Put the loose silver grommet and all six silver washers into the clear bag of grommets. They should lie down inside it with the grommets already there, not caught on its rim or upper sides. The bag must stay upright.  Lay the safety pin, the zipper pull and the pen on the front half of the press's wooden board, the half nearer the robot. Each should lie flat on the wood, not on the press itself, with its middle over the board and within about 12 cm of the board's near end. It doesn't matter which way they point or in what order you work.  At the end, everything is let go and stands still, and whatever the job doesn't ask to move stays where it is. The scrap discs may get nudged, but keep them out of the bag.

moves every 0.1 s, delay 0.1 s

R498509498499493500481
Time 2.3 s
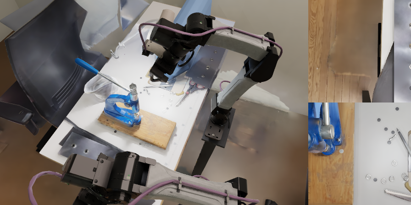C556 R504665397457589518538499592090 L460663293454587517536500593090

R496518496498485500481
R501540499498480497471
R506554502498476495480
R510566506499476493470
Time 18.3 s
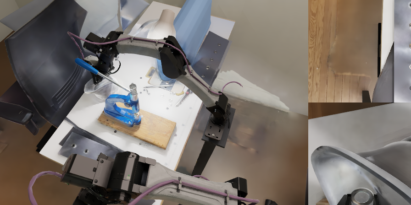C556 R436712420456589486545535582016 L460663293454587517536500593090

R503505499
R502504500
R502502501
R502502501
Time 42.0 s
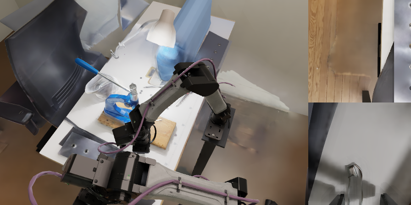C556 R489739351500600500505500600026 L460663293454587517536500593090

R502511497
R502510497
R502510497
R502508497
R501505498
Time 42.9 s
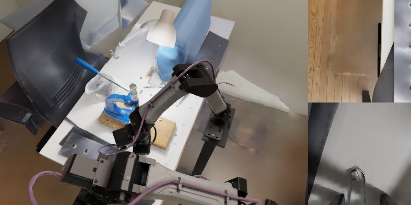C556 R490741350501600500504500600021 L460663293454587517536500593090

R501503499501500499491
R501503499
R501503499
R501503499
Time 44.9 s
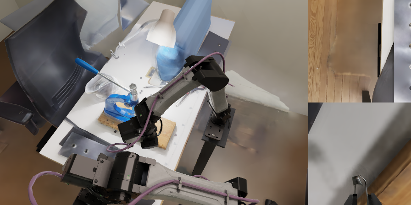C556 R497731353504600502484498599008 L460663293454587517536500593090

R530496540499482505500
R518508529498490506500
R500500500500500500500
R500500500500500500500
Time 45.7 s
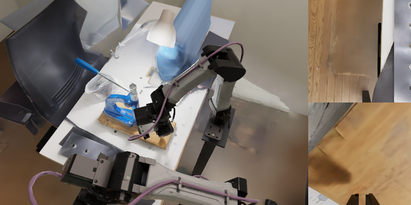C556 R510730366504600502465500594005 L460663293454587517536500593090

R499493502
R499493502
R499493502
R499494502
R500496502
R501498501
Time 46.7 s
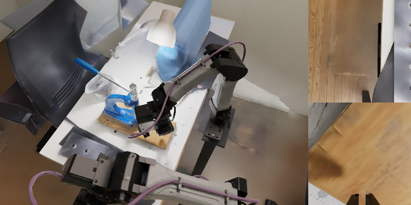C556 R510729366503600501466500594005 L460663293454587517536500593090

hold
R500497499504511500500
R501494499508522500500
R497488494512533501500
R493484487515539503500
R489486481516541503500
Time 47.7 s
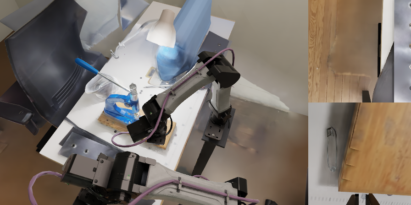C556 R506722357504599516515483597005 L460663293454587517536500593090

R486518482510524499500
R490526491507515500500
R493531497505508500500
R499529502505503499500
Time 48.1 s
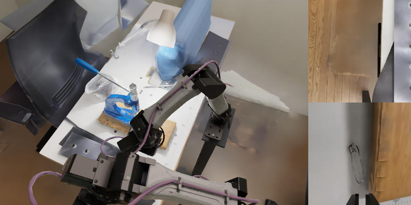C556 R500727350510597523539475589005 L460663293454587517536500593090

R503527505504500499500
R505520507505500498500
R505515506505500498500
R502511504504500498500
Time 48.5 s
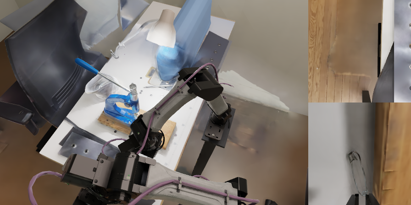C556 R501732350512596524540474588005 L460663293454587517536500593090

R502510504504500498500
R502510504504500498500
R502510504504500498500
R502510504504500498500
R502510504504500498500
R501508503503500499500
R500505502
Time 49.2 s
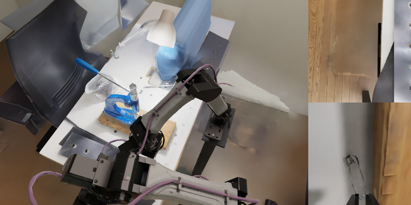C556 R502734351513596526539471587005 L460663293454587517536500593090

hold
hold
hold
hold
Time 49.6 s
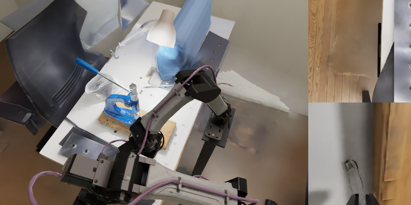C556 R501735351513596527539470587005 L460663293454587517536500593090

hold
hold
R500505499500500501495
R499511498499500502495
R500514499
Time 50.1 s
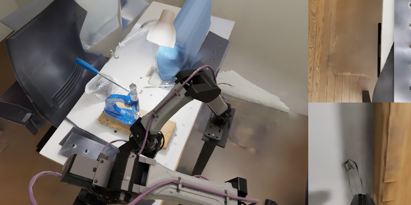C556 R501735352513596527540470587000 L460663293454587517536500593090

R501514500500500501500
R500512500
R500510500500500500500
R500507500
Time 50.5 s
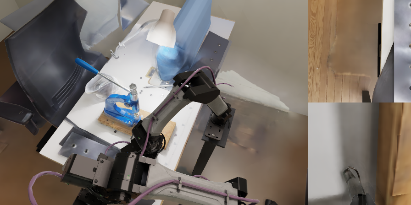C556 R503740352513595527540470587000 L460663293454587517536500593090

R500504500
R501503500500500499500
R502503500
R501503497
R500503494501501499500
R499503491
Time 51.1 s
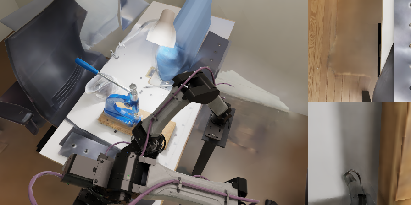C556 R503740352512595528540470587000 L460663293454587517536500593090

R497503487
R497502485
R496503484497500499500
R494501484495498500500
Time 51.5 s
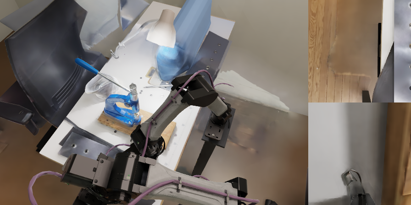C556 R502740351513594531539466586000 L460663293454587517536500593090

R492499484493496500500
R489494481486489503514
R486490477479481506508
R488486477473476508515
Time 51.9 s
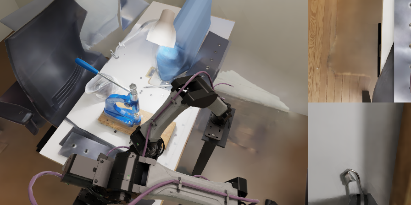C556 R502740349512595529535469589006 L460663293454587517536500593090

R488482478469473510508
R491483486474479508515
R492486492479485507509
R494491495487492504505
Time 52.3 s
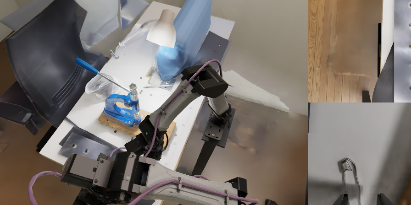C556 R502738346504600509517491598023 L460663293454587517536500593090

R497494497493497502500
R496492496495499503500
R495491496495499503500
R495491496495499503500
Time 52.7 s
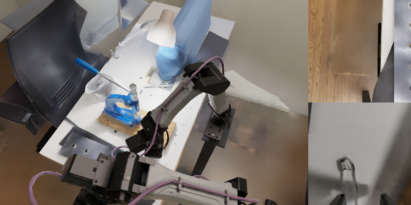C556 R503738347504600505513495599026 L460663293454587517536500593090

R494490495495499503500
R494490495495499503500
R494490495495499503500
R495491496496500503500
R496494497497500502500
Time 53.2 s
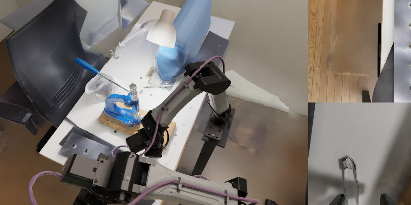C556 R502737346502600503513497599026 L460663293454587517536500593090

R498497498
hold
hold
hold
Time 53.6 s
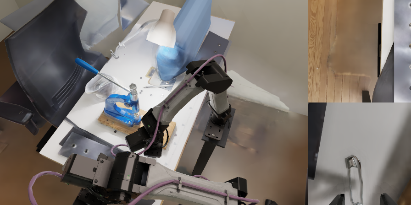C556 R502736346501600501513499599026 L460663293454587517536500593090

R498506496500497501500
R496511493499494502500
R498515493499495502500
R502520497500496500500
R506520499502498497500
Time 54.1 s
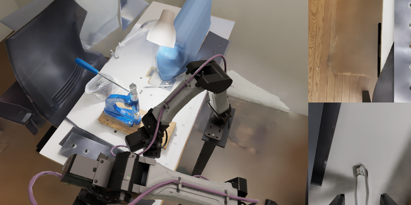C556 R500736345498600499511501599026 L460663293454587517536500593090

R507518500502498496500
R507514500502499496500
R507511500502499497500
R507510500502499497500
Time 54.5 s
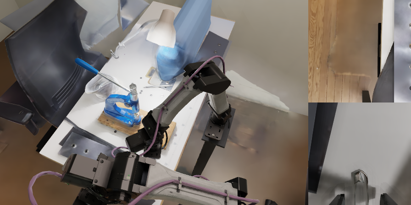C556 R500739345498600499510501600026 L460663293454587517536500593090

R507510500502499497500
R507510500502499497500
R507510500502499497500
R506509500502499497500
R504506500
R502503501
R502503500
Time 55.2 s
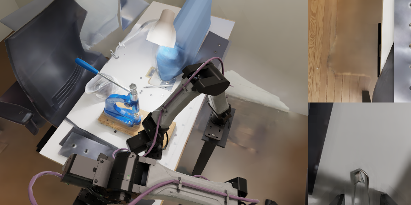C556 R501741345500600500509500600026 L460663293454587517536500593090

R502503500500500499481
R502502500500500499481
R502503501501500499491
R502502502
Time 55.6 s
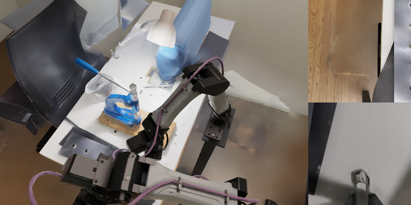C556 R501741344500600500508500600009 L460663293454587517536500593090

R502502502
R502502501
R502502501
R502502501
R502502501
R502502501
R502502501
R502502501
R502502501
R502502501
R509496505502498496500
R515489509504496493500
R517472513503489493500
R517456516503483493500
R510447523499473499500
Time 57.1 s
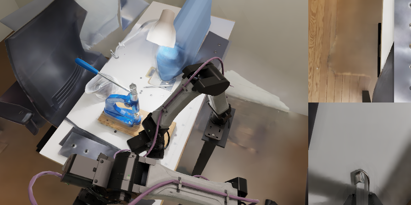C556 R504740346504600502505497600009 L460663293454587517536500593090

R501442527495466505500
R501455542494466508500
R507473553496468508500
R511496548498479506500
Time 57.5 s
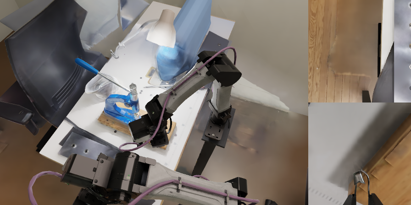C556 R506727353503600501479499598009 L460663293454587517536500593090

R505508536499487506500
R497512518499494507500
R493512508499499507500
R492507503499500506500
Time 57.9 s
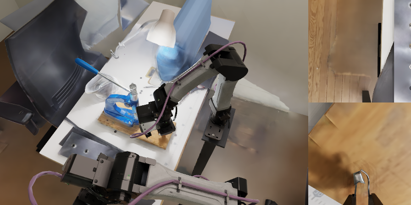C556 R512731368504600501466500594009 L460663293454587517536500593090

R493505502499501504500
R495503502499501503500
R497502502
R497499502500501502500
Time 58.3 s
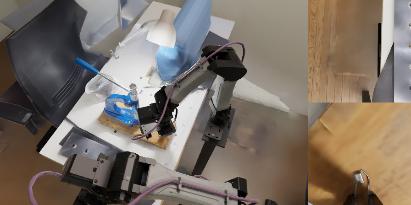C556 R512735368502600501465500594009 L460663293454587517536500593090

R498498503
R498498503
R498498503
R498498503
R498498503
R498498503
R498498502
R498498502
R498498503
R502498502500501499508
R507498501501501497508
R509491503501505497506
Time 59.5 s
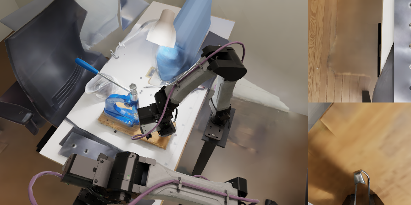C556 R512735367503600500465501594013 L460663293454587517536500593090

R510484507503508497500
R512478511503517499500
R509473514502525503500
R508472520502534507500
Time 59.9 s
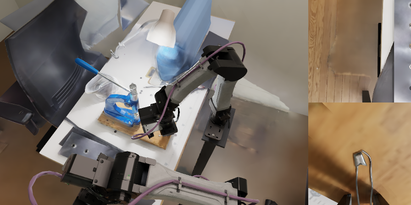C556 R516733368507600502472501596016 L460663293454587517536500593090

R512476525502540507500
R517483530503543505500
R517487531502543504500
R512490532502542504500
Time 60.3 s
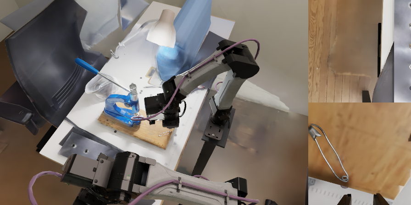C556 R519728374503600501503499600016 L460663293454587517536500593090

R508491533502542504500
R504492535502541504500
R502493536502541504500
R499494538501542504500
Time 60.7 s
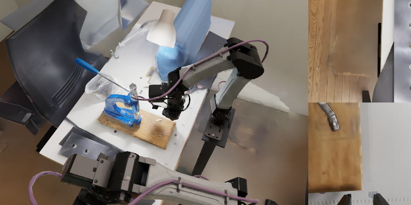C556 R522728383502600501543498590016 L460663293454587517536500593090

R497495538501542504500
R494496540501542504506
R490498540501541505506
R484499540501537506509
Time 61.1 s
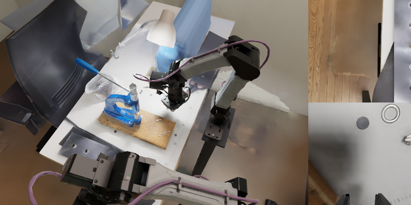C556 R524729396504600500580497560020 L460663293454587517536500593090

R479499540502534509506
R479504533502525509509
R481509526503517508506
R487510516502509506500
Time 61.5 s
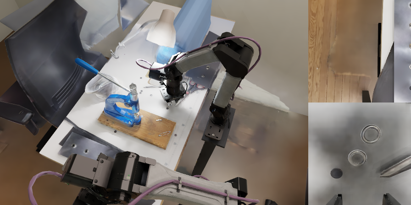C556 R522732407503600500595497532031 L460663293454587517536500593090

R493510509502505504500
R498505505501503503500
R500500503500503501500
R498496504501502502500
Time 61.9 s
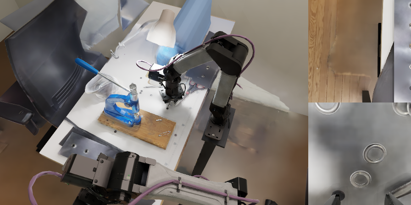C556 R521737408502600499596498529032 L460663293454587517536500593090

R497495504501502502500
R497494504501502502500
R497494504501503502500
R497494504501503502500
R497494504501502502500
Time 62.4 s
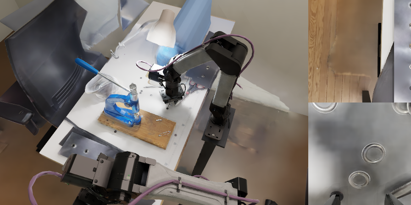C556 R521737408503600499596498529032 L460663293454587517536500593090

R497494504501502502500
R497494504501502502500
R497495503
R497495502
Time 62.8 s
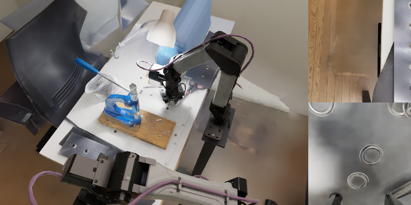C556 R521737409503600499596498527032 L460663293454587517536500593090

R498496501
R499498501
hold
hold
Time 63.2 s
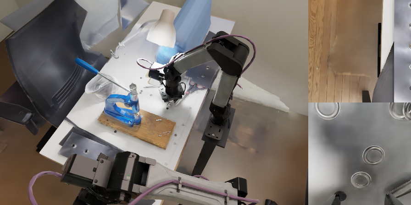C556 R521736409501600500596499526032 L460663293454587517536500593090

hold
R496506502501499502500
R492511504502499504500
R494515503501499503500
R499519500
R505519497499499497500
R507517496498499496500
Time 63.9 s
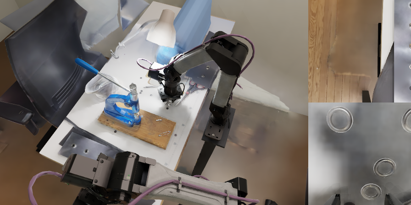C556 R519738410497600501596502526032 L460663293454587517536500593090

R507513496499499497500
R506510497
R506509496
R505508497
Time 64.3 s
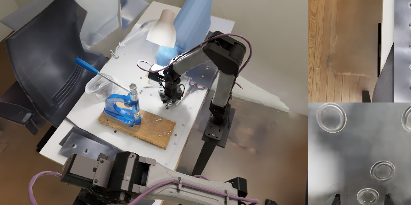C556 R519739410499600501597501526032 L460663293454587517536500593090

R505508497
R505508498
R506508497
R505507498
R503505499
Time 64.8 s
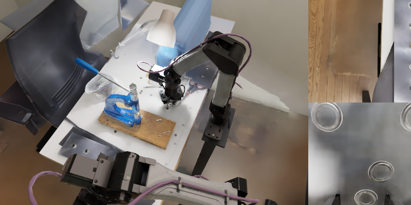C556 R520740409499600500597501526032 L460663293454587517536500593090

R501502500
R501502500
R501502500499500499479
R501502500499500499479
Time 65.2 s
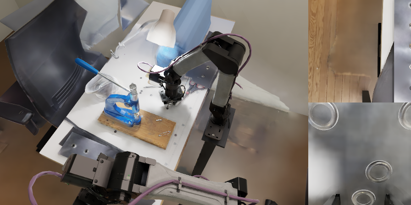C556 R520741409499600500597500526028 L460663293454587517536500593090

R501502500499500499488
R501502499499499499495
R501502499
R501502499
R501502499500499499506
R501502499
R501502499
R502502500
R502502500
R502502500
R502502500
R502502500
R507496497498499496500
R512490495497499494500
R501474496499494497500
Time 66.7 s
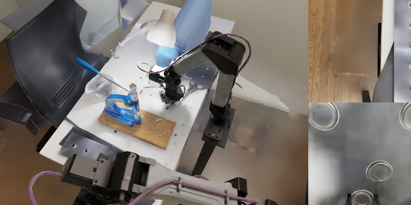C556 R520741409499600500596500526016 L460663293454587517536500593090

R487458499502490501500
R457443505506483512500
R439437507509478518500
R431439506508475520500
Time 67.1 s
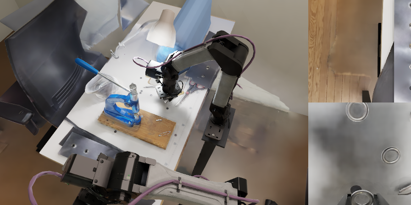C556 R517733409499600500594501533016 L460663293454587517536500593090

R429443505506474521500
R428447504503474521500
R427452502501474520500
R425456501497473520500
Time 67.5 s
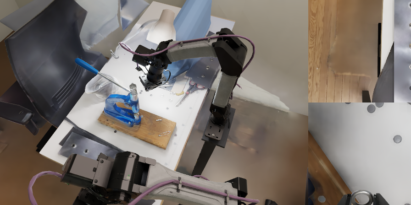C556 R492713413474596506580518557016 L460663293454587517536500593090

R424457500495473521500
R426460501491473521500
R430464501488473520500
R433472509486475517500
